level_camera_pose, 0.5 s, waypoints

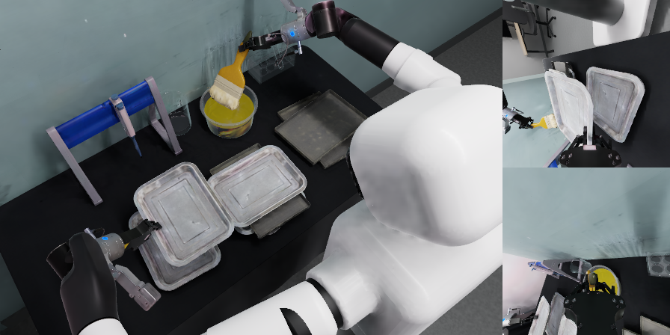R -20 847 950, -82 53 20, 53 61 59, 12. L -239 972 442, 44 67 60, -59 72 -37, 10. Camera 1103, 0 84 54, 100 0 0
R495712488418553520553561559012 L440743360544567560441572463010

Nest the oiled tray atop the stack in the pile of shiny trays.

R495712487418553520553561559000 L434749357546567559441572464000
